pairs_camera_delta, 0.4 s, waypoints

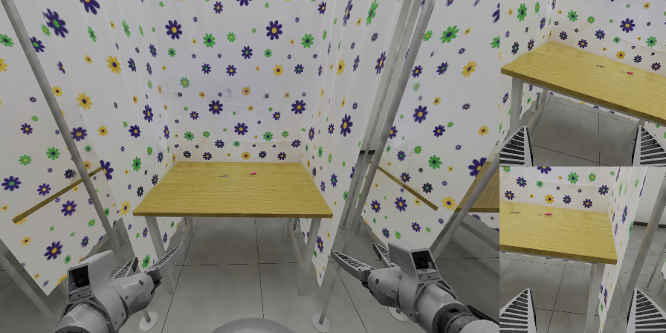R 294 236 509, -4 0 100, 99 -11 4, 113. L -243 234 485, -1 -6 100, 96 -29 -1, 119. Base. Camera 594, 1 -90 -44

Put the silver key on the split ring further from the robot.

R: position x=-28 y=+0 z=+47 rotation rx=-9.0 ry=-10.2 rz=-15.6 grip=-15 | L: grip=-1 | base forward=+0 left=+0 turn_left=+0.0
